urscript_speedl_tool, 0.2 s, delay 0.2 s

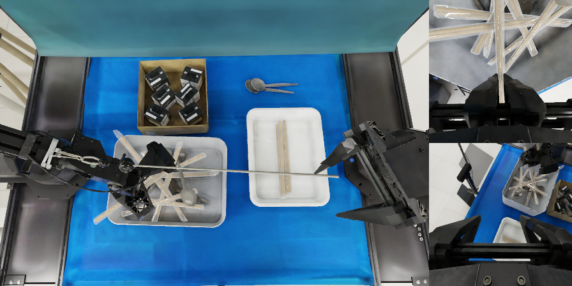R 192 459 44, -68 69 -27, -38 -1 93, 70. L -223 733 60, -16 98 -11, 65 1 -76, 7. Camera 832, -1 96 26, 100 1 0

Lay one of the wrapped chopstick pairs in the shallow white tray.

speedl(in_tool([0.000, 0.000, 0.000, 0.00, 0.00, 0.00]), a=5) # right
rq_move(2) # right
speedl(in_tool([0.141, 0.048, -0.158, -0.05, 0.42, -0.72]), a=5) # left
rq_move(255) # left
